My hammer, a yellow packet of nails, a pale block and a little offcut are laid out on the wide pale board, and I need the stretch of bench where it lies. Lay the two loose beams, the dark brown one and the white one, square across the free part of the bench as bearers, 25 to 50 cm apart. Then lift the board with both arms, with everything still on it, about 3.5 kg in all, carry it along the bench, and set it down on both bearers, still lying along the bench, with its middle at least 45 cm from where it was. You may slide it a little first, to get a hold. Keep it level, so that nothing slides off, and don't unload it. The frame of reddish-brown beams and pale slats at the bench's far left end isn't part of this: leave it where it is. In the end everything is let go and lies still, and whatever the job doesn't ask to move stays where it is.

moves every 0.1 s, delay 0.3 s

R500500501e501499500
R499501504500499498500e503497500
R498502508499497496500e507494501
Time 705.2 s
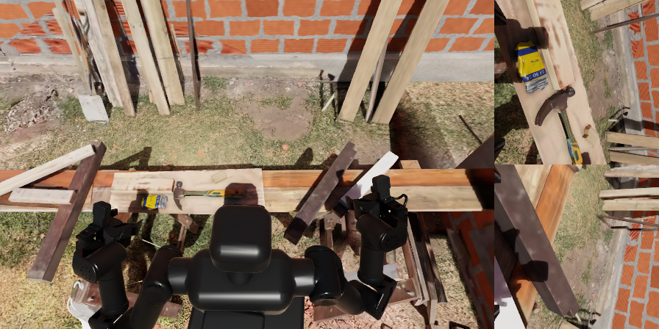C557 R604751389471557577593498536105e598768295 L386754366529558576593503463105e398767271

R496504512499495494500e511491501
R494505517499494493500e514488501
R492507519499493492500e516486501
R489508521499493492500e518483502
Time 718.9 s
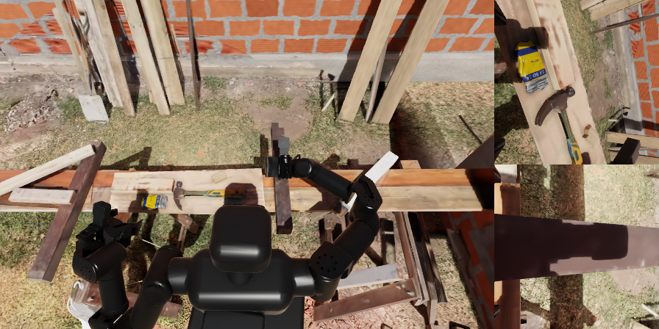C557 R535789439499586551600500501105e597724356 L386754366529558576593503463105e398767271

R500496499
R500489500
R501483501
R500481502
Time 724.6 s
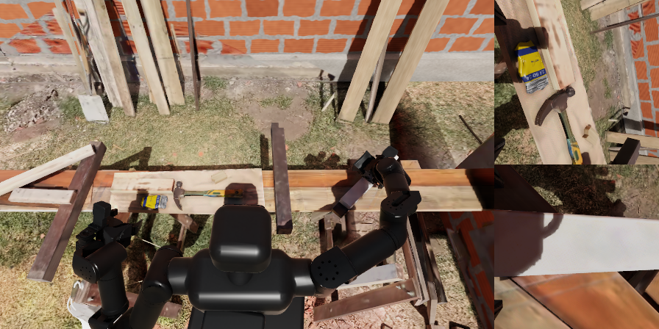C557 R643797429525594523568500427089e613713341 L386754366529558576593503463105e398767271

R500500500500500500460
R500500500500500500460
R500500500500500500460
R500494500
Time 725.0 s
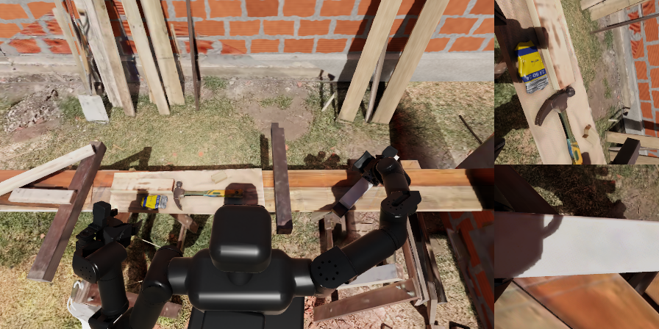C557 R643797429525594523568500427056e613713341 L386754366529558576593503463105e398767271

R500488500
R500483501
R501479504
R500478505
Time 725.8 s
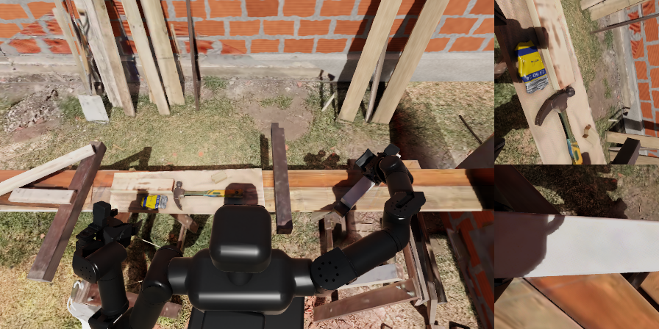C557 R643792427525594522568499427056e614711340 L386754366529558576593503463105e398767271

R500494504
R500494504
R500495503
R500497501
hold
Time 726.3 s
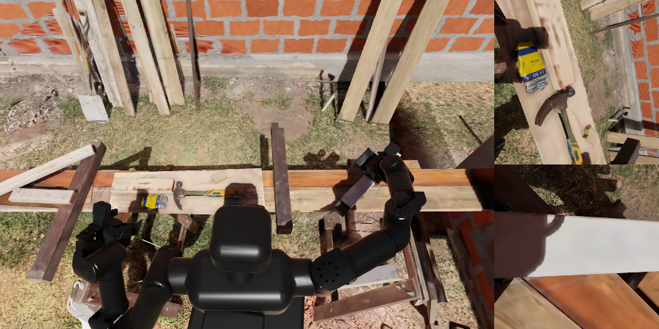C557 R643791428525594523568499427056e615710340 L386754366529558576593503463105e398767271

hold
hold
hold
R494500499500494500490
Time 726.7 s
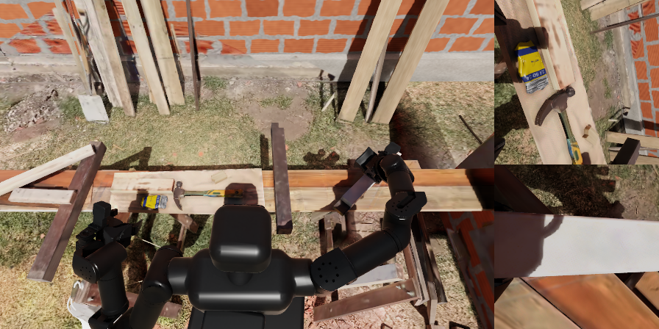C557 R643790428525594523568500427056e615710339 L386754366529558576593503463105e398767271

R489500497500489500490
R485500495500486500490
R486501495500486500490
R486501495500487500490
R486501495499487500490
R485501494499486500490
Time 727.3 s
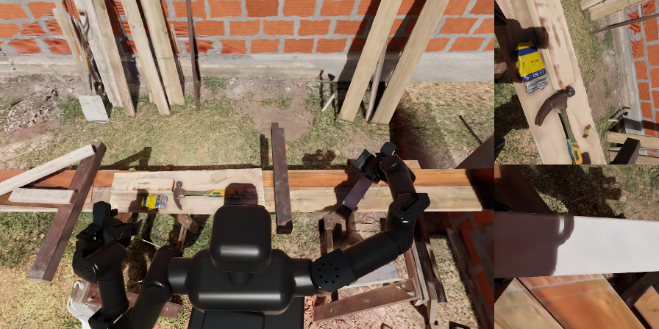C557 R638790428521594527578500438056e616709337 L386754366529558576593503463105e398767271

R485500494500486500490
R486500494500487500490
R486501494499487500490
R485501495499487500490
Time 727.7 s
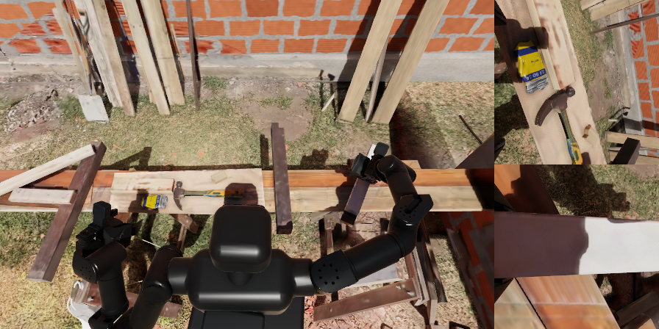C557 R633790426516594531589500454056e617708335 L386754366529558576593503463105e398767271

R485501495500487500490
R485501494500487500490
R485501494499486500490
R485501494499486500490
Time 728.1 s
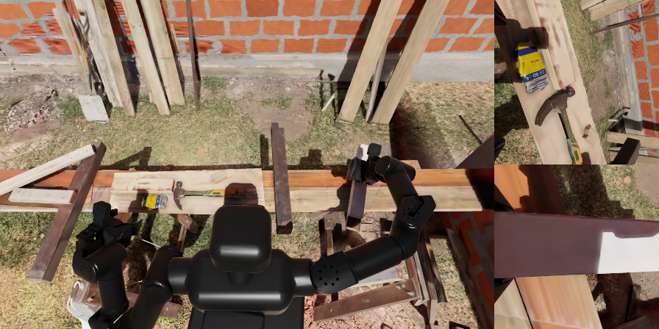C557 R627790424510594533596500471056e619707333 L386754366529558576593503463105e398767271

R486502495500488500490
R487503495500489500490
R491507495499491500490
R494509496499494500490
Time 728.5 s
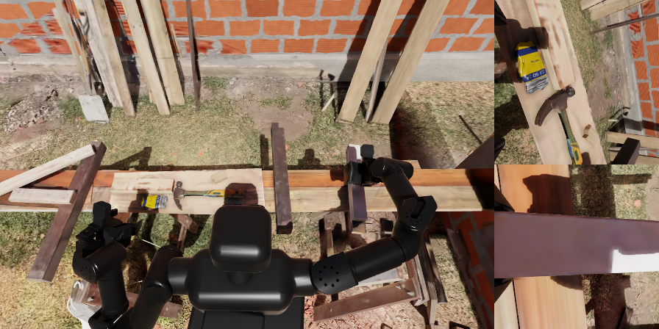C557 R621790423504594534599500490056e619706331 L386754366529558576593503463105e398767271

R498514497
R498518497
R499514496
R500510497
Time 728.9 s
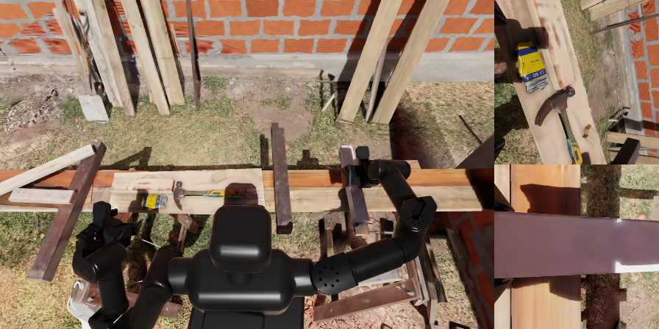C557 R618791422500594535600500500056e620706331 L386754366529558576593503463105e398767271

R500508499
R500508498
R501507497
R501505498499500500540
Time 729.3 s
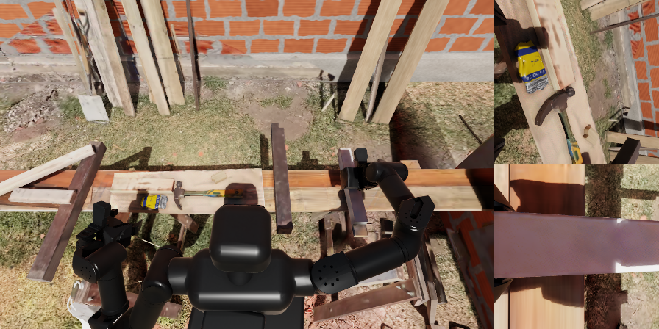C557 R617795422500594535600500501056e620707331 L386754366529558576593503463105e398767271

R501504498499500500540
R501503498499500500540
R501504496499499500527
R500504496499499500513
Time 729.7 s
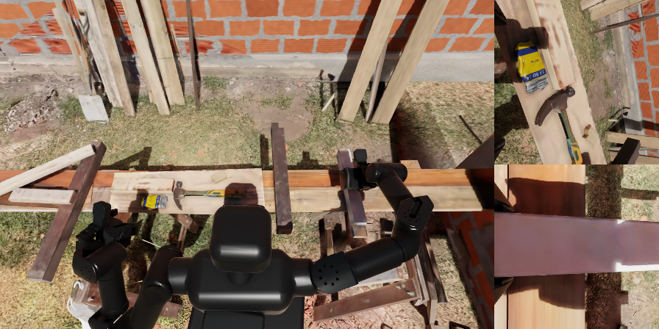C557 R617796422499594535600500500068e619707331 L386754366529558576593503463105e398767271

R500504496499500499506
R500504497
R500503498
R500502498
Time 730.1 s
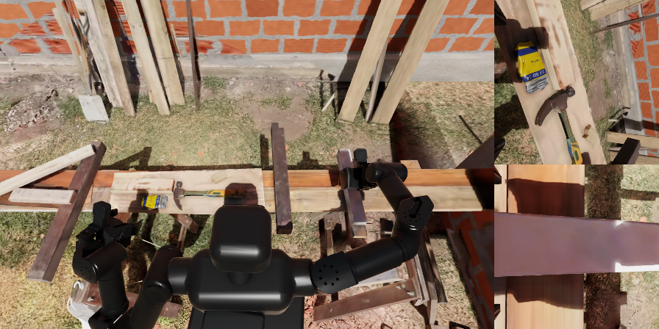C557 R617796422500594535600500501104e619707331 L386754366529558576593503463105e398767271

hold
R501495500
R501488500
R500483501
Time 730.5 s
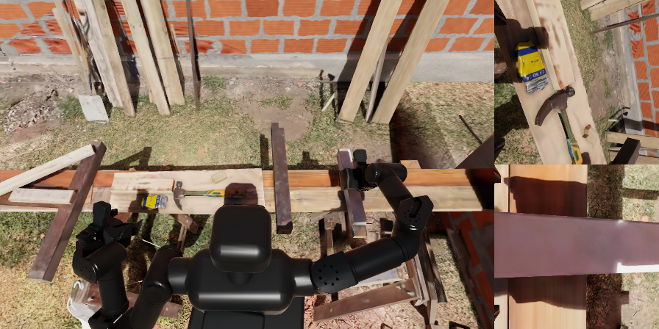C557 R617797421500594534600500501105e619707331 L386754366529558576593503463105e398767271

R499481503
R499481503
R499481503
R499481503
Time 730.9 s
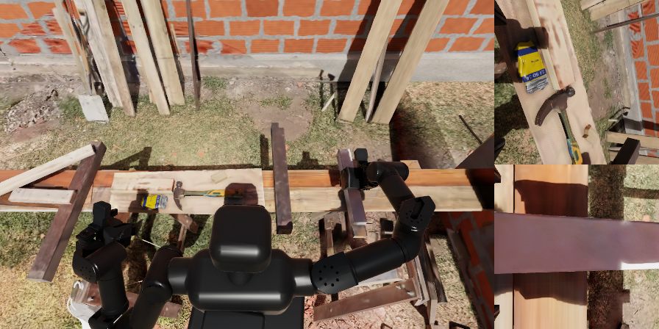C557 R618793421500594533600500501105e620706331 L386754366529558576593503463105e398767271

R499482502
R500488502
R499494502
R499497502
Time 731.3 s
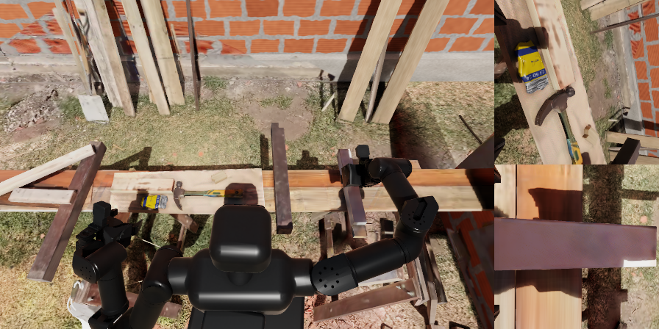C557 R618788421500594533600500501105e620705330 L386754366529558576593503463105e398767271

R499497501
R499497501
R499497502
R500498501
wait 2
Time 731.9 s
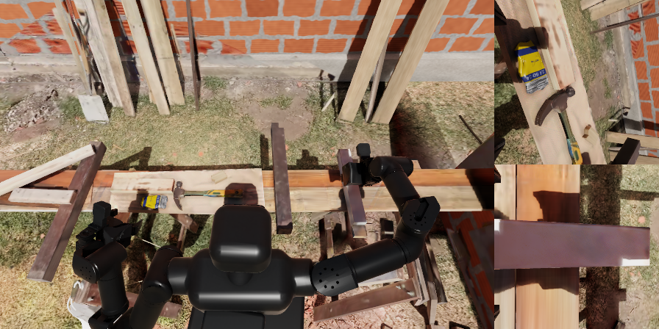C557 R618786421500594534600500501105e620704330 L386754366529558576593503463105e398767271

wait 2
R496499505e498500503
R485496517502498499500e494499512
R467494533504496497500e487498524
R447491546506495497500e479498535
R427490554507494497500e470499543
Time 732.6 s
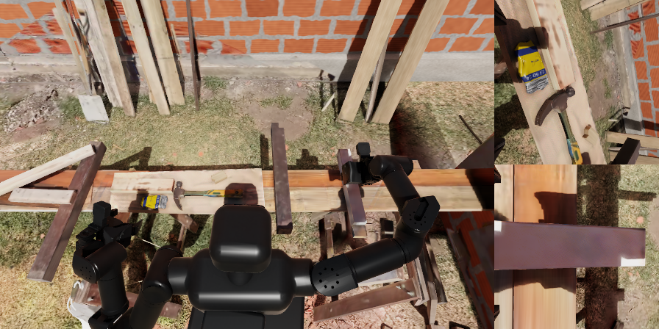C557 R616784423500594535600499501105e619704332 L386754366529558576593503463105e398767271

R411491555507493498500e462501548
R395494550506493499500e454504549
R384496542506494500500e447507547
R377499530505495502500e443510542
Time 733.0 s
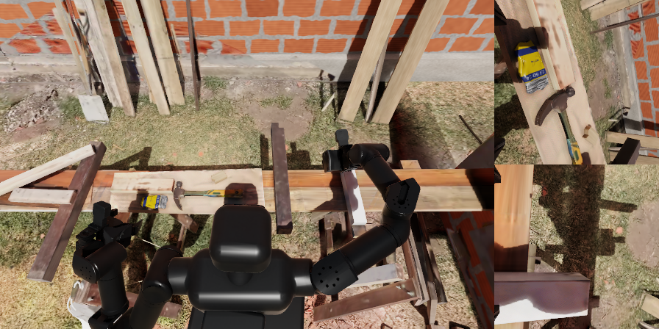C557 R594780442502590543600494507105e610703345 L386754366529558576593503463105e398767271

R377502516503495504500e442513535
R382504504501496504500e442514528
R395505494499498504500e446513521
R411506488498498504500e453512515
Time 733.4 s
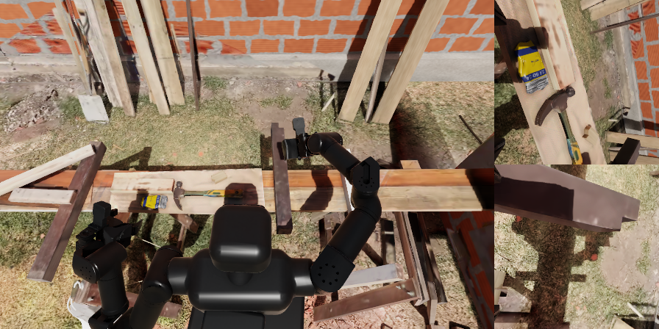C557 R549777458498586551599494514105e590706362 L386754366529558576593503463105e398767271

R435505488498499503500e465510509
R462504491e479507504
R485503496e492503502
R498503499
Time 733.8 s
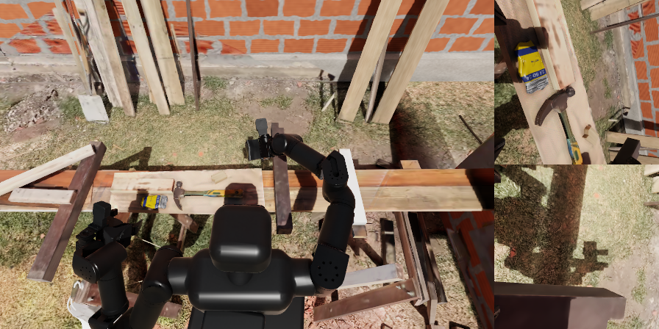C557 R509778456493586550599499517105e571710371 L386754366529558576593503463105e398767271

R501503500
R501503500
R501502500
R501502500
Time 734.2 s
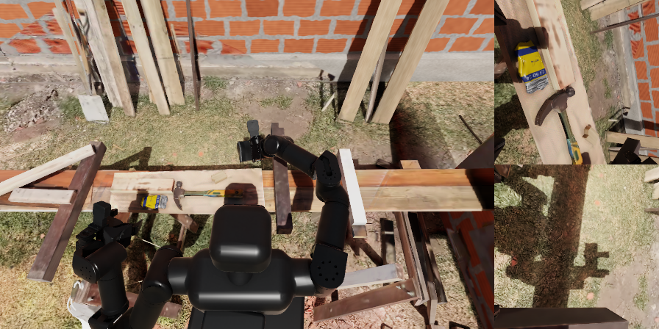C557 R503778455492587549599500517105e566711372 L386754366529558576593503463105e398767271

R500502500
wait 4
L499500502e500500501
L497501506501499499500e500502504
L494503513502497497500e500504509
L492505520503496495500e500506514
L490507527504496493500e499507520
L489509533504495492500e499508524
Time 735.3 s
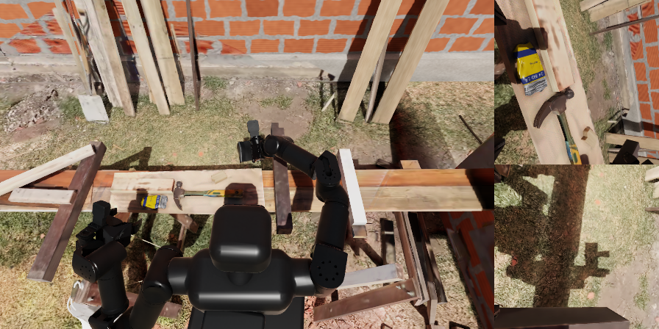C557 R503779455492587549599500517105e566711372 L385754367528557577593503464105e398768273

L488510539503494492500e498508528
L489512544503493491500e498507532
L491514548502493491500e499507535
L493516550501493490500e499505538
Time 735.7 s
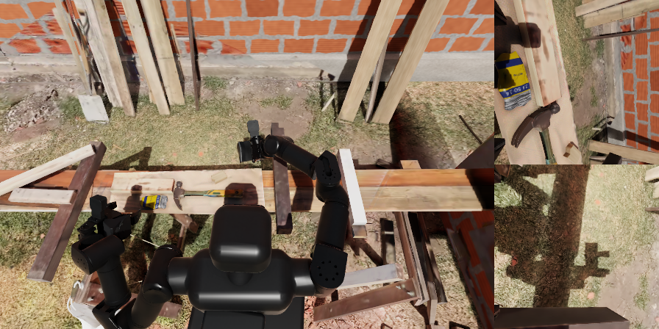C557 R503779455492587549599500517105e566711372 L381757379527551582596496472105e398771280

L497517554500494491500e499503540
L499519555498494491500e499500542
L503519556497494492500e499497544
L506518556495494494500e499494544
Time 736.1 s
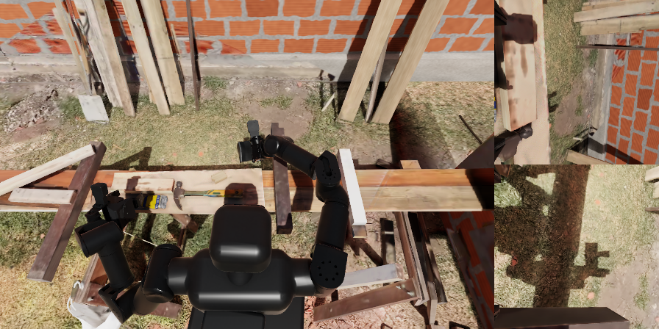C557 R503779455492587549599500517105e566711372 L376764401522546586597483484105e397773297

L510518554494495495500e499491544
L512516552493495497500e499488543
L512516548491495498500e499485542
L512513543490496500500e499482541
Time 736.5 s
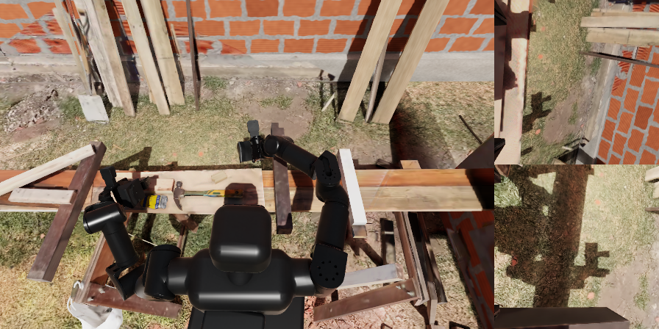C557 R503779455492587549599500517105e566711372 L377770421518549585597475493105e397771312

L511511538490496502500e500481538
L510509533490496504500e500480535
L507507528490496505500e500479532
L504504523490496506500e500478529
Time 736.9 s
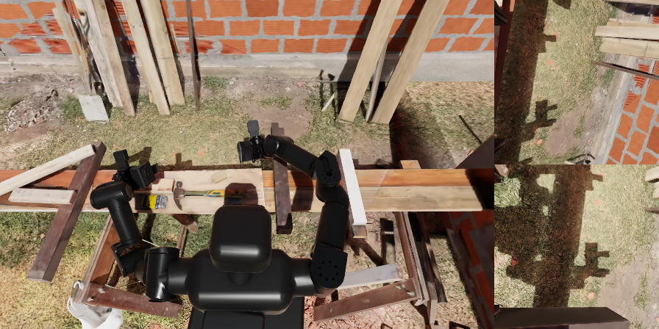C557 R503779455492587549599500517105e566711372 L381777441511560579597475506105e397764330

L502502518491496506500e500478526
L499500514492496506500e500479522
L496499510492496507500e500480519
L495498507493496507500e499481517
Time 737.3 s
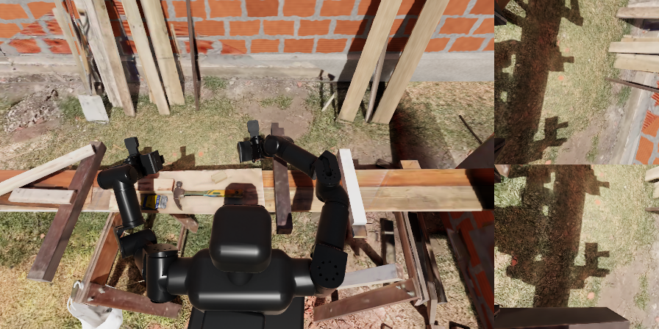C557 R503779455492587549599500517105e566711372 L383779449501570571598484514105e397757340

L496497505494497506500e499484513
L495497503495497505500e500486511
L496497502496498503500e500490508
L498499501e500494504
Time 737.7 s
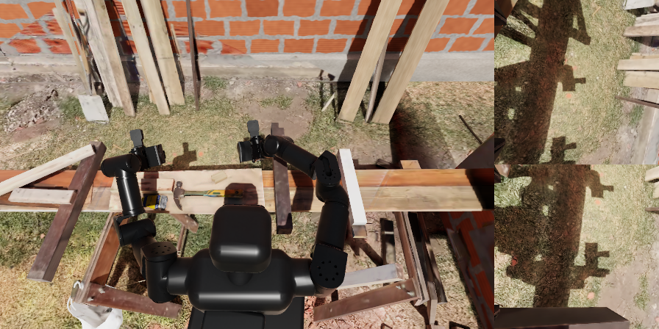C557 R503779455492587549599500517105e566711372 L381779453489577563597496522105e397749348

Le500498501
hold
hold
hold
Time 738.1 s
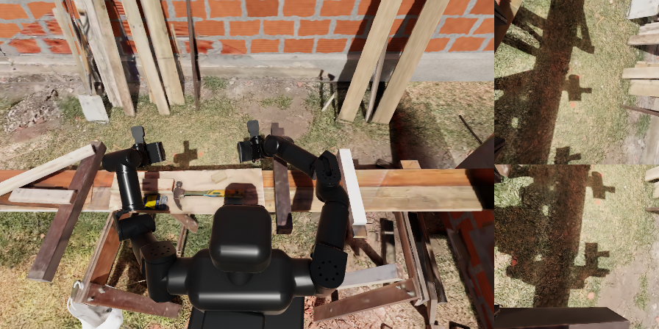C557 R503779455492587549599500517105e566711372 L380778454486579560597499524105e397746350

hold
R500506500 L500506500499500500500
R500512501499500500500 L500512500497500500500
R501516501498500499500 L499515500496500500500
R501516501 L499515501497500500500
R501516501498500499500 L499515501497500499500e493493499
R501516501 L500515500497500499500e492492499
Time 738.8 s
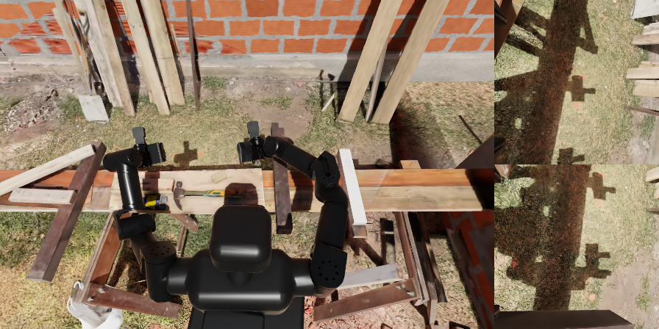C557 R502781455491587548599500517105e565712372 L380781454486581558597500524105e397746351

R502515501498500499500 L497515499496499500500
R501515501 L500516500496500500500
R501515501498500499500 L501515501497500499500
R501516501 L501515501497500499500
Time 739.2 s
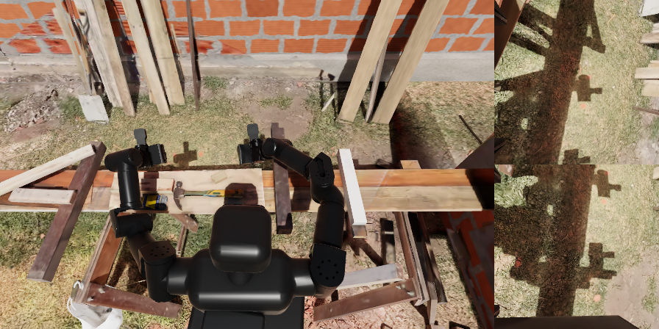C557 R502787455492588546599500517105e562714372 L380787454487583554597500524105e396743351

R502516501499500499500 L500515501497500499500
R502516501498500499500 L501515501497500500500e498492504
R501515501 L500515500497500500500e499491504
R501515502498500499500 L498516499496500500500
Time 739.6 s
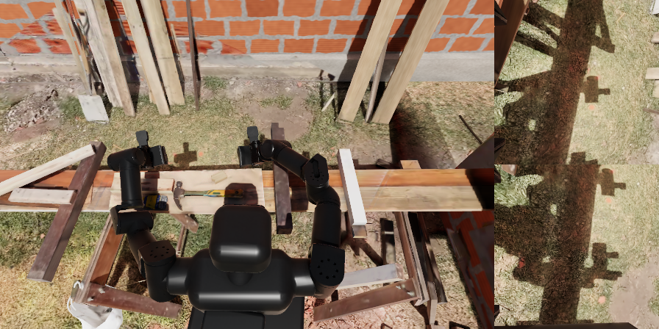C557 R502793456492589544599500517105e558717372 L380793454488586550597500524105e396741353

R502516501 L499515500496499499500
R502515501 L501514501497500499500
R502514499498500499500 L500513499497500499500
R501512498 L499512497
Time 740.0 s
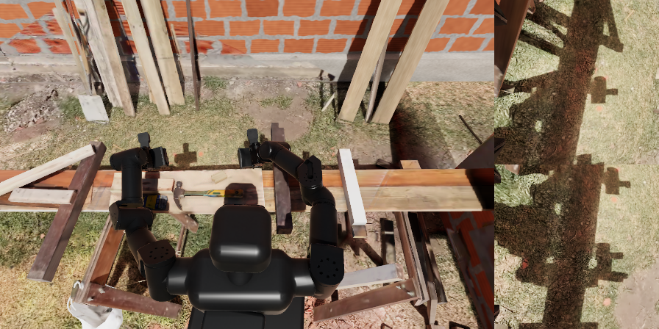C557 R502800456492591542599501517105e553719372 L380800454489588545597500524105e397738355

R501506494498499499500 L500506492498499500500
R501503489497499499500 L500503487
R500500486497499499500 L500500485
R499499490 L500501489
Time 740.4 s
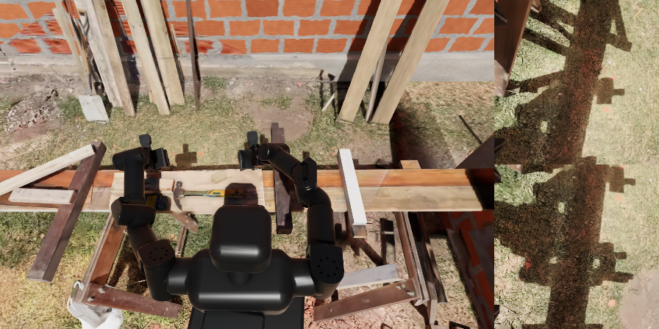C557 R502804456493591540599500517105e551721372 L380804453489590543597500524105e398737356

R499498491498499500500 L499504488e490503490
R498498490 L498504487e489501491
R498498489497499499500 L497505485
R497498489497499500500e505504499 L497505485497499501500
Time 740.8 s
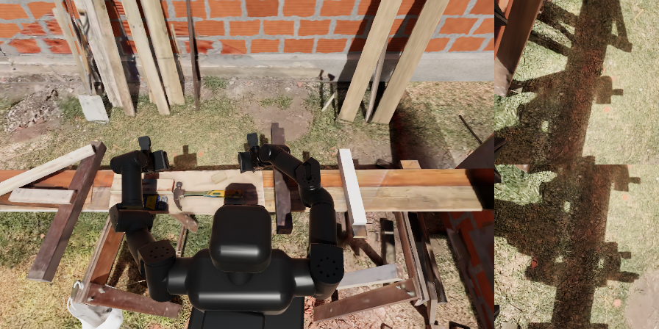C557 R503804452494592538599500517105e554721372 L380802450490589544597499524104e396741352

R497499489498498500500e505504499 L497506485497499500500
R497501489498498500500 L498507485
R497502488497498500500 L498507484
R497502487497498500500 L498508484e490502489
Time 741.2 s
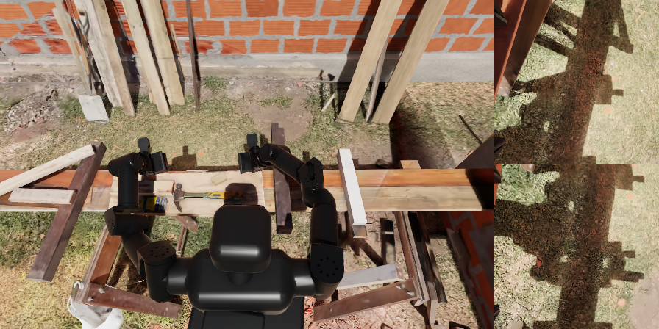C557 R503803450494593535599500517105e556721372 L380802447489589543597499525104e393742349

R498502486497498499500 L498509484497499500500e489500489
R498503486497498499500 L497510484497500501500
R497503486497498499500 L497510483497500501500
R497504486497498500500 L497510483496500501500
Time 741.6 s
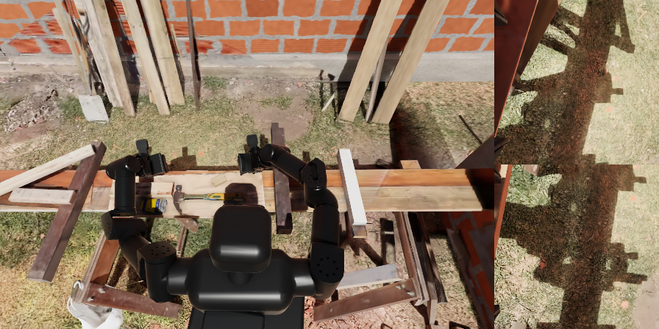C557 R503802447494594534598500518105e558721372 L380801444490589544597498526104e390743346

R497504489497498500500 L498511486496500501500
R498504489497499500500 L498511487497500501500
R498504488497498499500 L498511486497500500500e492499490
R498504488498498499500 L498511486497500500500e491498490
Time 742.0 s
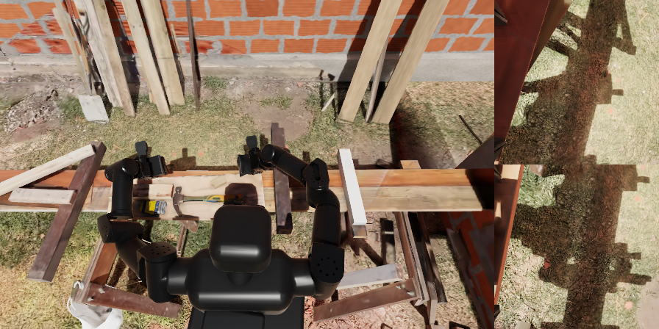C557 R503802444494595532598500518105e559721372 L380800441490590543597499526104e388744343

R498504488498498499500 L497512485496500502500
R500500500500500500500 L500500500500500500500
R500500500 L500500500
hold
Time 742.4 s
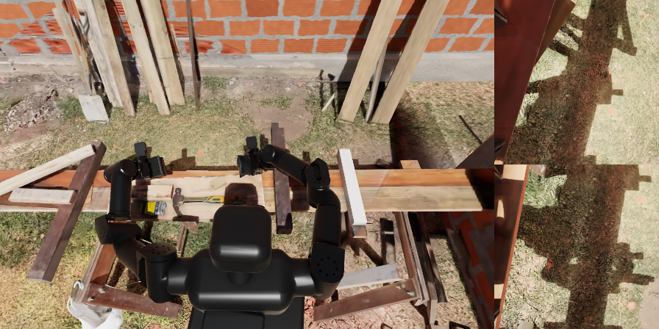C557 R503802443495595531598500518105e560721372 L380800439490590543596499526105e386743342

hold
hold
hold
R500501498 L499502497498500501500
